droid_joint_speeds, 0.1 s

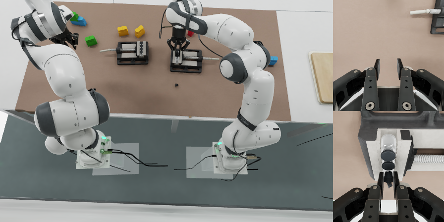R joints 8 39 26 -77 -1 89 33, 505 -74 81, -49 0 -87, -1 -100 0, 18. L joints 54 -35 -40 -132 -23 103 24, 417 475 244, 0 0 -100, 8 -100 0, 35. Camera -206 -27 1177, 31 0 -95, 4 -100 1

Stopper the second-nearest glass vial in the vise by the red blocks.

[0.00, 0.00, 0.00, -0.01, 0.00, 0.02, 0.00, 1.00, 0.00, 0.00, 0.00, 0.00, 0.00, 0.00, 0.00, 0.61]
